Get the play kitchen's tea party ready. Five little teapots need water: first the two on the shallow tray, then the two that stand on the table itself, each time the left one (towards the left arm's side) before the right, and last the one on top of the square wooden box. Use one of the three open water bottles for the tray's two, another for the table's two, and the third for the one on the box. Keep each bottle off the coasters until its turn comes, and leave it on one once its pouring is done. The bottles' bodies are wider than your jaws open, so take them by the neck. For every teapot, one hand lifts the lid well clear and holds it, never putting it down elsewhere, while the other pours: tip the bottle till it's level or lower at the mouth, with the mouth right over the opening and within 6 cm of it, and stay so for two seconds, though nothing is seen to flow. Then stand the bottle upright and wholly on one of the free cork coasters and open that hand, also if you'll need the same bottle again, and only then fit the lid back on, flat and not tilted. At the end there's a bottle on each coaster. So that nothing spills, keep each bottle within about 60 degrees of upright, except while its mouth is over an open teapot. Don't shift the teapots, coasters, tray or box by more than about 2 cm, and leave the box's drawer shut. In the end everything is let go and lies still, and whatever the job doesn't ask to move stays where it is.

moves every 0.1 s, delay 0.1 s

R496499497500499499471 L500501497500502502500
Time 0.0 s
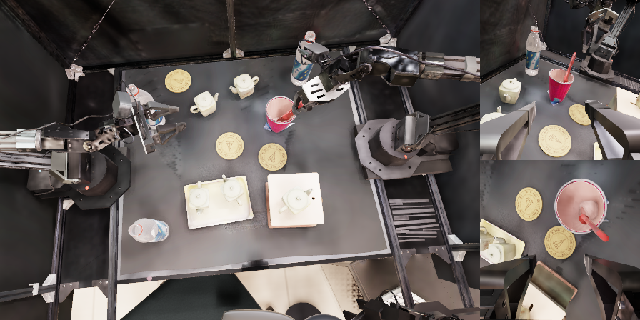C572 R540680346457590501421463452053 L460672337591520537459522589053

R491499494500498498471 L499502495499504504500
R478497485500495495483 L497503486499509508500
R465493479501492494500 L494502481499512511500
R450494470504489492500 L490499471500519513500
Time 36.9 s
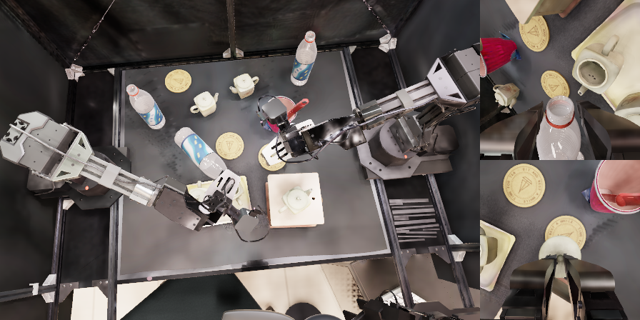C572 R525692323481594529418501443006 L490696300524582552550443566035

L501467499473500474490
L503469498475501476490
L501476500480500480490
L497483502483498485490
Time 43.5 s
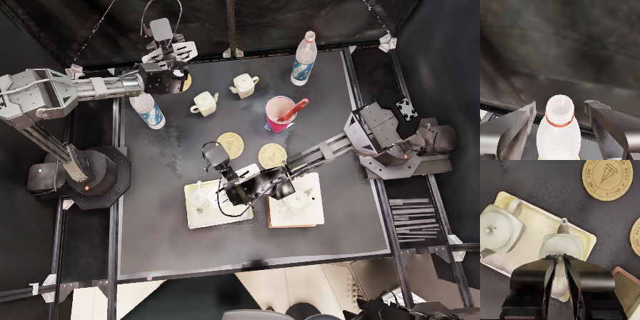C572 R490706298480594528418499443006 L439680406467537587406498465052

R504511503
R504512502
R504513502
R504514503
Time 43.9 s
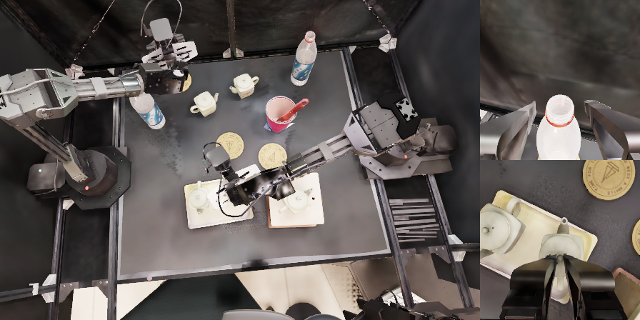C572 R490707298479594528418499443006 L439680406467537587406498465052

R505514503
R505514503
R505513503
R505513502
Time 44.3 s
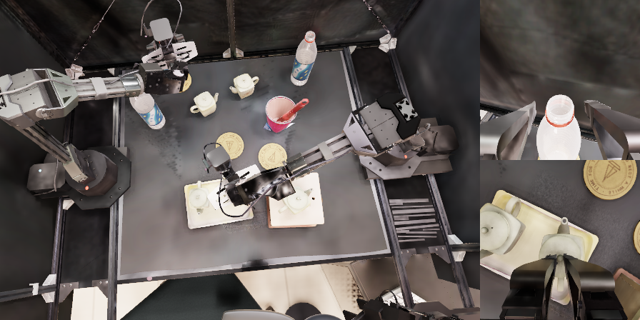C572 R490708298479594527418498443006 L439680406467537587406498465052

R505513503502500498518
R505513503502500498518
R505511503502500498514
R505510502
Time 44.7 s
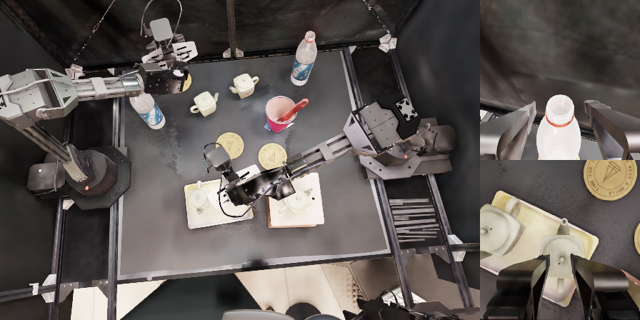C572 R490708298479594528418499443022 L439680406467537587406498465052

R504509501
R503507500
R502506500
R501504499
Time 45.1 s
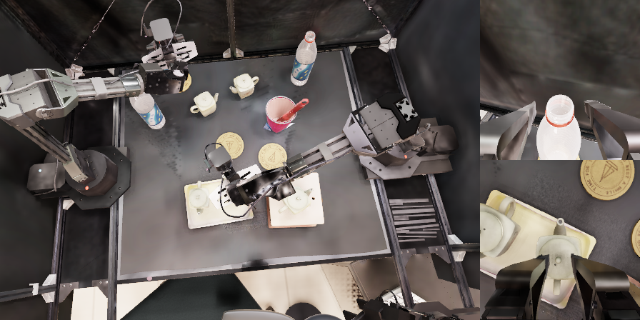C572 R491710299480594529418500443023 L439680406467537587406498465052

R501504499
R501503499
R501502499
hold
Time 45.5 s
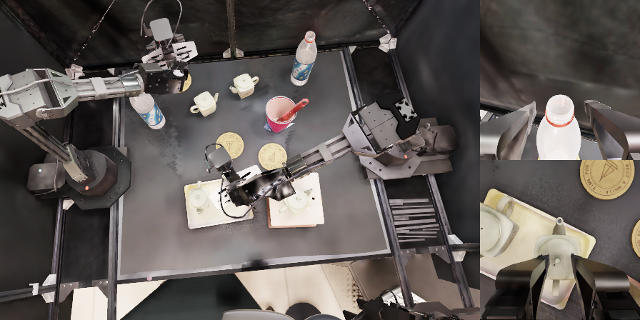C572 R491710299480594529418500443023 L439680406467537587406498465052

hold
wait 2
R500496500500500499530 L501496497
R500491500500500499530 L502491494
R498479499499500500517 L505482487
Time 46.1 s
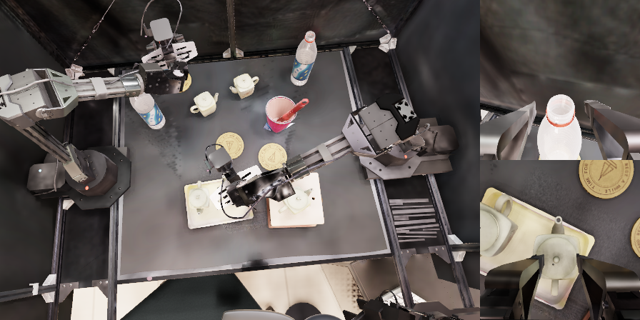C572 R492711299481594530418502443043 L439680405466537587406497465052

R496470498 L509473482
R498465504500501502500 L510475481499501499500
R501460510501503503500 L510481482497501499500
R510456525504507503500 L512492482489502501500
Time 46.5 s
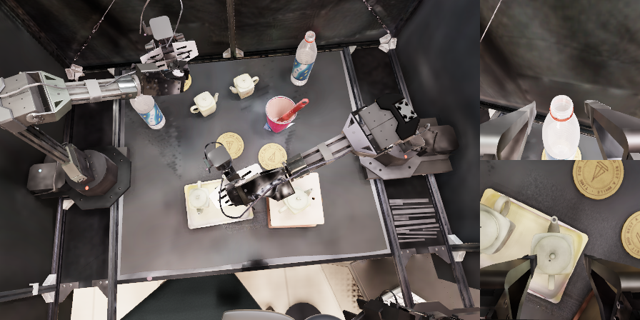C572 R493706300485594531417505444052 L441674400466538586407496465052

R516453539507510503500 L515499481483504501500
R526456556510515502500 L520509478475508502472
R533461568513518501500 L522515475469510502472
R538465575515520502500 L525520474466513501483
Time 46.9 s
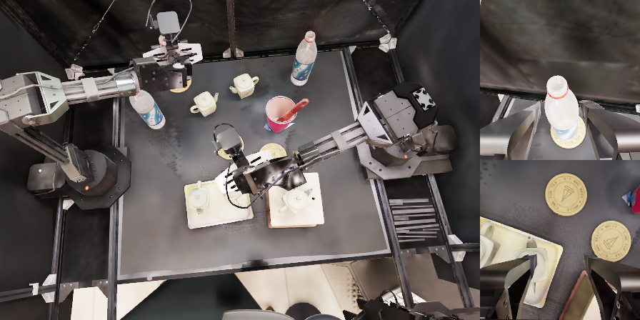C572 R500694311488590542412509454052 L445676394468556576405483473034

R540467575516519503500 L526523474466514500500
R542470575516518503500 L526527476466516499500
R543472574517518504500 L527530476466517499500
R544474574518518504500 L528531477466518496500
